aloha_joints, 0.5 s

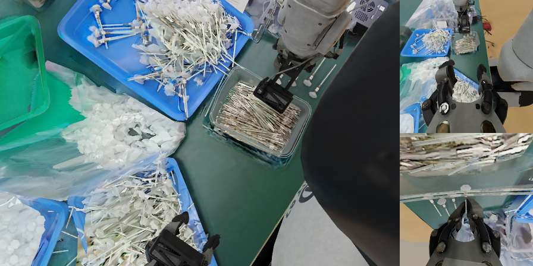R joints 31 -75 -91 -119 -13 7 9, 248 -282 14, 1 0 -100, 100 -1 1, 2. L joints 65 -7 -29 -128 61 -28 14, 211 103 207, 5 -92 -39, -100 -3 -7, 49. Camera 200 111 1078, 11 -16 -98, -82 -57 0
[1.139, -0.126, -0.514, -2.240, 1.057, -0.494, 0.249, 0.41, 0.539, -1.304, -1.588, -2.069, -0.221, 0.114, 0.155, 0.02]

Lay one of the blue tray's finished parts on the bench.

[1.139, -0.126, -0.514, -2.240, 1.057, -0.494, 0.249, 0.41, 0.536, -1.305, -1.584, -2.062, -0.218, 0.103, 0.163, 0.09]
